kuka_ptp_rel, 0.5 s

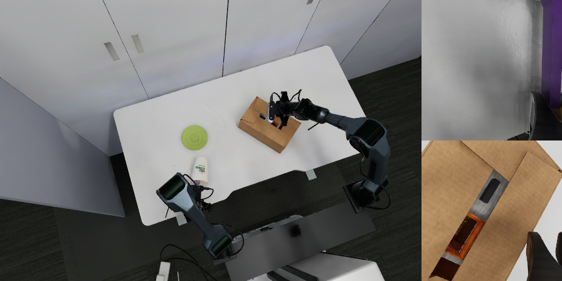R joints 24 118 -74 -12 22 -42, 445 -118 183, 45 14 -89, 88 -27 40, 18. L joints 22 130 -16 20 -34 27, 183 342 25, 22 -10 -97, -36 -93 1, 16. Camera 48 321 1455, 26 -9 -96, -32 -95 0

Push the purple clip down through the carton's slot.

R: PTP_REL {A1 2.26, A2 0.02, A3 3.40, A4 -2.59, A5 -20.42, A6 2.29}
R: GRIP(35.9)
L: PTP_REL {A1 9.55, A2 -8.62, A3 0.60, A4 -6.75, A5 9.47, A6 12.80}
L: GRIP(0.0)
